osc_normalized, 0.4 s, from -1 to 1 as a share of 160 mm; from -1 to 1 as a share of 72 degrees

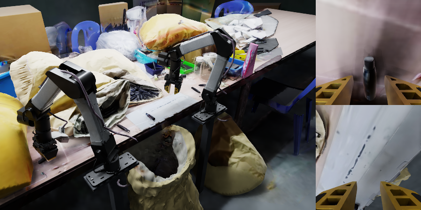R 210 -220 90, 5 6 -100, -86 -50 -7, 29. L 245 484 16, -4 16 -99, -98 -18 1, 40. Camera -607 595 736, 64 -55 -54, -65 -76 0

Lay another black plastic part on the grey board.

[0.015, -0.138, 0.020, 0.001, 0.000, -0.106, 0.38, 0.000, 0.000, 0.000, 0.000, 0.000, 0.000, 0.88]
